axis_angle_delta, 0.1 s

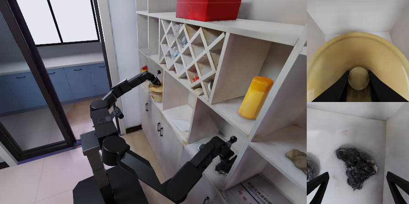R 692 -472 -323, 51 -11 -85, -1 -99 12, 99. L 736 398 -249, 73 -13 -67, -17 -99 1, 32. Base. Camera 62 -751 440, 38 73 -56, 89 -47 0

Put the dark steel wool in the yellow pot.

right rotation: 0.76 0.57 0.30 0.1; gripper: 10.0
left position: 0.0 0.0 0.4; rotation: -0.04 -1.00 0.00 0.4; gripper: 1.2
base: 0.0 0.0 0.0
